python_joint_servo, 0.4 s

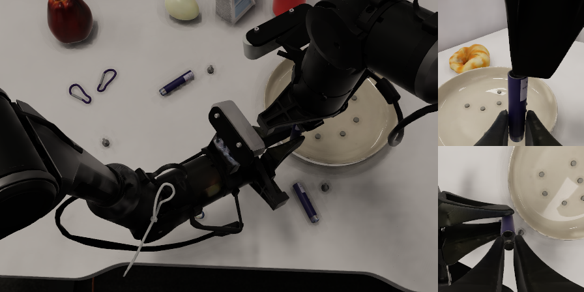R joints 41 99 -76 -2 63 6, 281 -81 165, 9 6 -99, 57 -82 0, 7. L joints -56 119 -39 1 -63 2, 281 -70 106, 57 -78 -24, -81 -59 0, 11. Camera -9 -8 715, 41 5 -91, 7 -100 -2
right.servo_j([0.710, 1.731, -1.323, -0.032, 1.104, 0.097])
right.gripper.move(0.007)
left.servo_j([-0.970, 2.082, -0.683, 0.022, -1.103, 0.040])
left.gripper.move(0.011)

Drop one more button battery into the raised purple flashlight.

right.servo_j([0.708, 1.743, -1.329, -0.030, 1.091, 0.094])
right.gripper.move(0.000)
left.gripper.move(0.000)
